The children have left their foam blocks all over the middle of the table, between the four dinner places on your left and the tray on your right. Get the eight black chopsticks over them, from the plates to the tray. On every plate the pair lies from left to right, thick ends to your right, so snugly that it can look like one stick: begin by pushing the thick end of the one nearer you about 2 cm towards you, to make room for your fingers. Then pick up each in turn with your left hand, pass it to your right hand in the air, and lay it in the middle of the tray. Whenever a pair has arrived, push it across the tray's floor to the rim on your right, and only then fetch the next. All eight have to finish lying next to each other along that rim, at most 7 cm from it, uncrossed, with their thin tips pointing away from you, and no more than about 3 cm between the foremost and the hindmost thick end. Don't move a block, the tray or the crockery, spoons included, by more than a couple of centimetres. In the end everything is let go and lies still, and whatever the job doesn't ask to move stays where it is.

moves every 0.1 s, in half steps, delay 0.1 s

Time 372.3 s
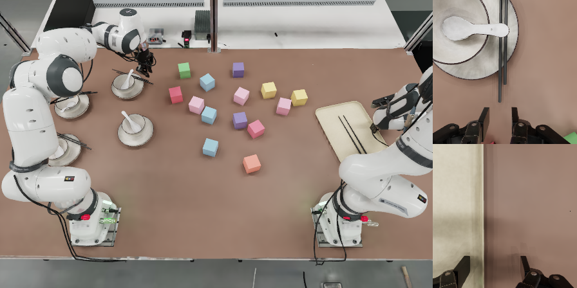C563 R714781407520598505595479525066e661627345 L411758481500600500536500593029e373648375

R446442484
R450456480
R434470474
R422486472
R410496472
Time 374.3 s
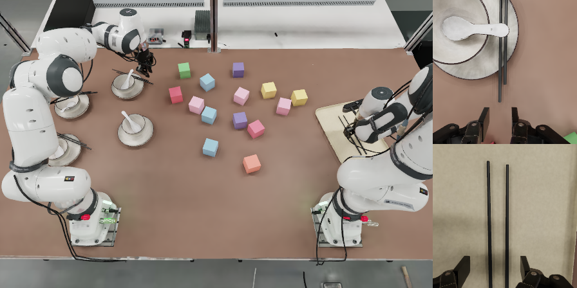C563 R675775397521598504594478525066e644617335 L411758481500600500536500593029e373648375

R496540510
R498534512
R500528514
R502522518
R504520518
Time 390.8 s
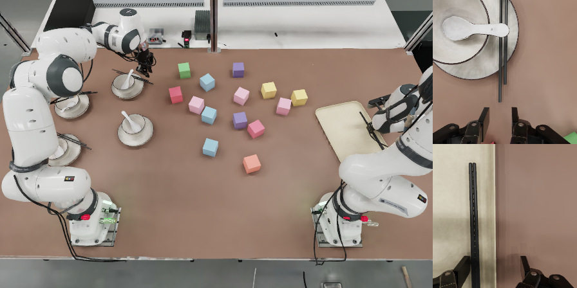C563 R710781407522597506595478523066e661627346 L411758481500600500536500593029e373648375

R518502504
R514502504
R510502502
R506502502
R506502500
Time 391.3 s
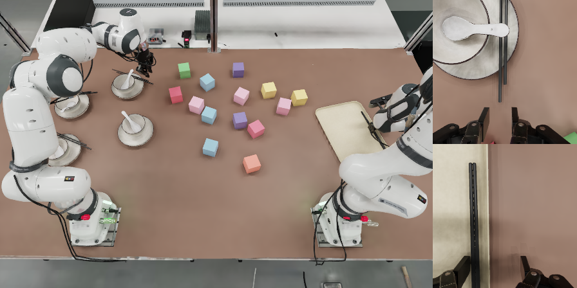C563 R712781408522597506595478523066e662628346 L411758481500600500536500593029e373648375

R506502500
R506502500
R504502500
hold
hold
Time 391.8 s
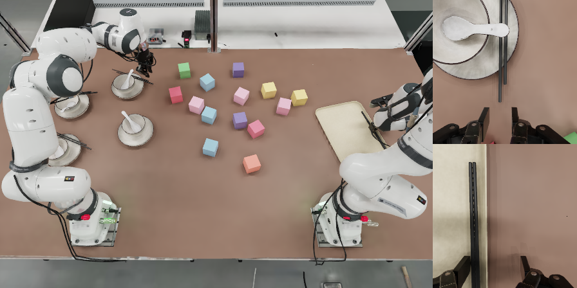C563 R713781408520598505595479524066e663628345 L411758481500600500536500593029e373648375

hold
hold
R496490500 L498516500
R492480498 L496530498
R486468496500500502500 L494560498500502500500
R482454494 L490584498
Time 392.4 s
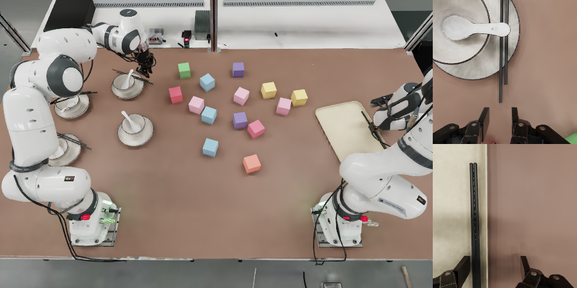C563 R712781408520598505595480524066e663628345 L410759481500600499536501593029e372648376

R486452492 L490574502
R478432484498500506500 L490572502
R470422478498498510500 L488558504506502502500
R470424476498498510500 L490542506506502504500
R472426470498498508500 L490534504506502504500
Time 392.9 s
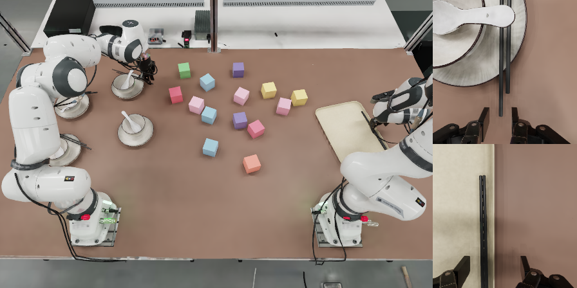C563 R709776410514599504596486524066e662625341 L410772480502600497537502593029e372654379

R474434468496500506500 L490530504506502506500
R478448470 L490524506506502506500
R484460474 L490518506506504506500
R490472476 L490512506506504506500
R492478476 L488506502506506506500
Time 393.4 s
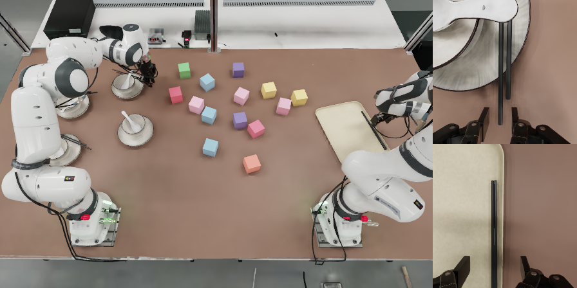C563 R706769409509600503596491525066e658621336 L410776480503600497537502593029e372656380

R494480478 L486504496506508506500
R496478478 L484504492506510506500
R496478482 L482504486506512506500
R498482488 L478502482506512506491
R498488492 L476500478506512506491
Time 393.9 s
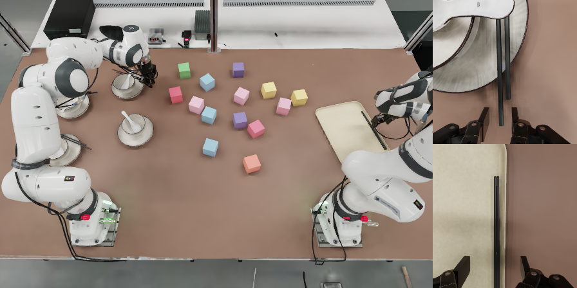C563 R705768407509600502596490525066e657620334 L410777479503600497540501591029e372656380

R498496498 L476494476506512506485
L476490474506512508493
R500506504 L478488478506510508494
R502506506 L482486482506508508500
R502506506 L484488486506506508500
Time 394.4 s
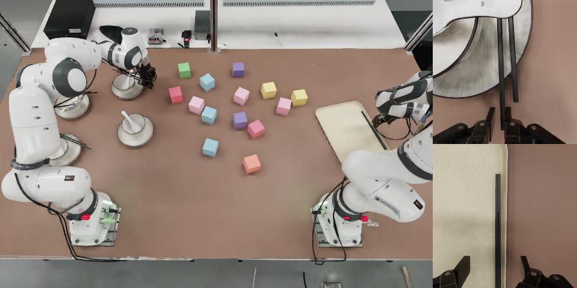C563 R705766405510599502596489525066e655619333 L409779477503600497545501589013e371654379

R502506506 L484488490506504506500
R502506506 L484490490506504506500
R502506506 L484490490506504506500
R502506506 L486492488504502506500
R502506506 L490494488
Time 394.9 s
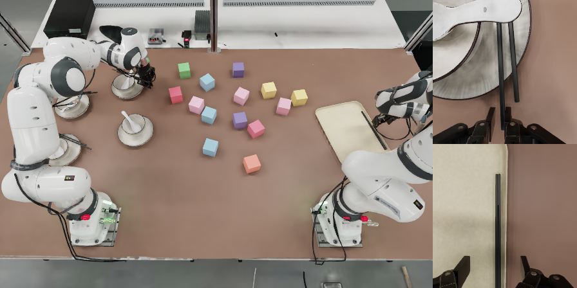C563 R705766405510599502596489525066e655619333 L408778477502600499547500588013e371653379

R502506506 L494498490
R502506506 L496502496
R502504506 L498504500
R502502506 L498506504
R502502504 L500504506
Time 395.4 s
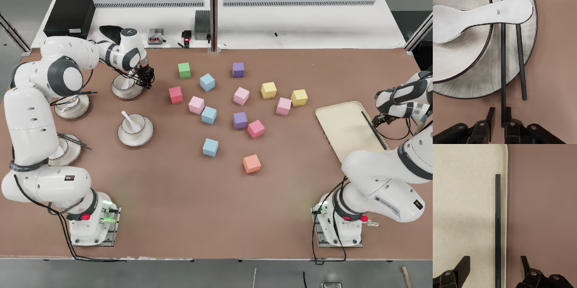C563 R705766406510599502596490525066e655619333 L407777475500600500547500588013e370650377

L502504506
L502504506
L504504506
L504504506
L504504506
L504504506
L504504506
L504504506
L502504506
